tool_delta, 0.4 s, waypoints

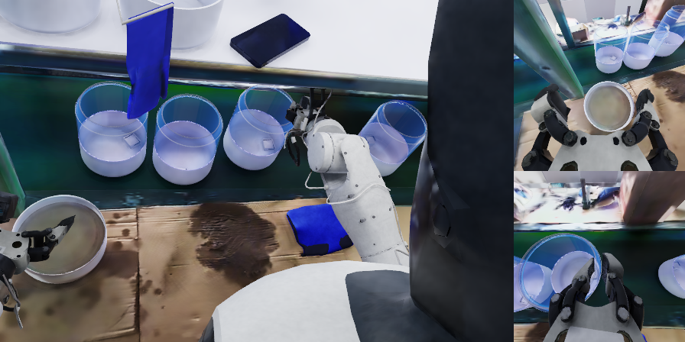R 280 668 686, -14 43 89, 99 -1 15, 13. L -207 657 325, 8 27 96, 100 2 -9, 120. Camera 879, 21 80 57, 97 -26 0

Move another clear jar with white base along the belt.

R508554515530501486487
